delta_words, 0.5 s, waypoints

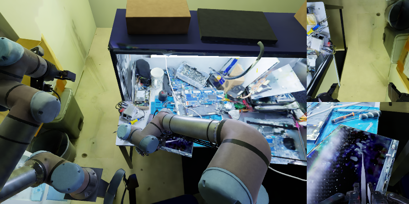R 65 957 333, 60 79 12, 19 0 -98, 18. L -389 578 488, 2 89 46, -100 -1 6, 87. Camera 992, 2 84 54, 100 -2 0

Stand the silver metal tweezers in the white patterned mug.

R right 6 down 4 away 1 tipaway 0 open 1
